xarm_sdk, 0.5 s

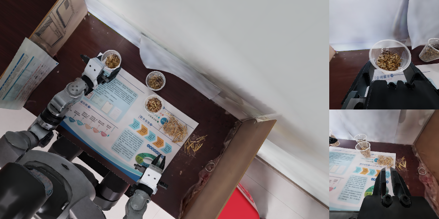R 218 -198 106, 85 14 -50, 16 -99 1, 10. L 370 126 60, 89 -12 -43, -12 -99 1, 56. Camera 288 -172 1187, 5 5 -100, 61 -80 -1
right.set_servo_cartesian([218.2, -197.7, 106.2, 179.3, -59.9, 10.0])
right.set_gripper_position(102)
left.set_servo_cartesian([370.4, 125.6, 60.1, 178.2, -64.4, -5.5])
left.set_gripper_position(580)

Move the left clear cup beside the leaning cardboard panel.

right.set_servo_cartesian([218.1, -197.8, 106.0, 179.3, -59.9, 10.0])
right.set_gripper_position(112)
left.set_servo_cartesian([392.6, 187.7, 58.8, 179.1, -64.0, 9.7])
left.set_gripper_position(471)
